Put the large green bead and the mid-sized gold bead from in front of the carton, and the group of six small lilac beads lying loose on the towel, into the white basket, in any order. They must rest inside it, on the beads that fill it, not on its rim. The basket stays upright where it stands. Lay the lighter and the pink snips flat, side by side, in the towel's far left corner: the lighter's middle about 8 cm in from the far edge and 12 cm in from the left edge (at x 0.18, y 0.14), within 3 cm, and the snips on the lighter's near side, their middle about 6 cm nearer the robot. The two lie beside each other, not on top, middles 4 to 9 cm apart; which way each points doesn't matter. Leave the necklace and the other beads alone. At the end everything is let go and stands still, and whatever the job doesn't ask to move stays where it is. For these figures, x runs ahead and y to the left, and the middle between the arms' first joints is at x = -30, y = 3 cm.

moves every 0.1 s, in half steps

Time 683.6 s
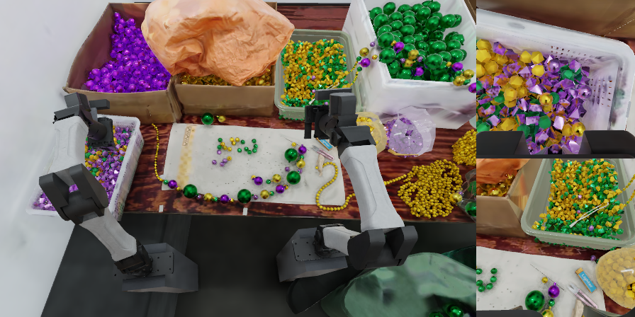C562 R560681373495567574600502505073 L382708374496594534599500511015

L496518520502502501516
L498518516500502500515
L496520514
L495518511
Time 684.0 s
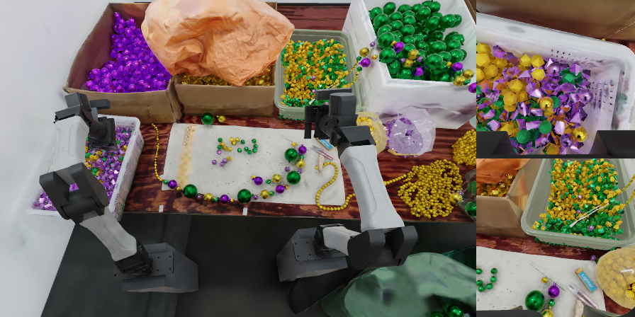C562 R560681373495567574600502505073 L381709375496594535599500511029

L499510508
L500502506
L498494504
L498494504
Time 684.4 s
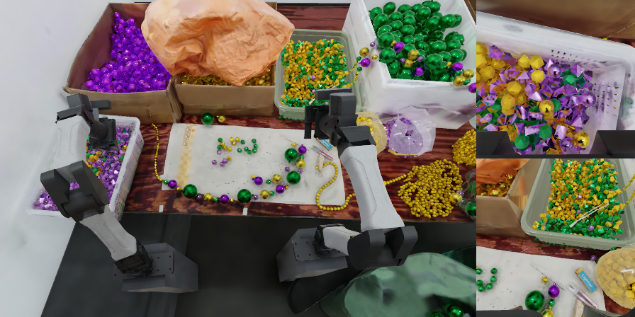C562 R560681373495567574600502505073 L381711376496594534599500511029

L499494502
L499494502
L499494502
L499494502
L499494502
L499496502
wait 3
L501474498
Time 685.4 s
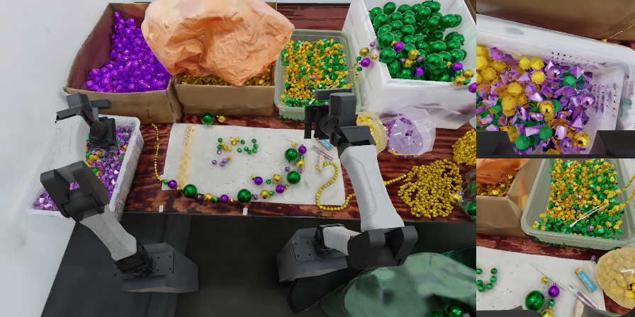C562 R560681373495567574600502505073 L381710376496594535599500511029

L503452499
L526420495500512500500
L550406488496522498500
L608428475491542496500
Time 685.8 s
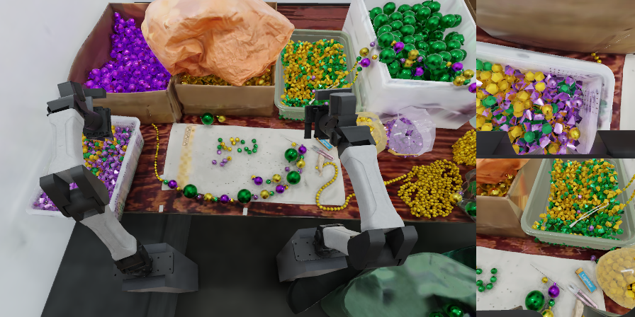C562 R560681373495567574600502505073 L383696379496591540600502505029

L653452466486556496500
L680492458484568496505
L683504455488574497505
L672518456492578499507
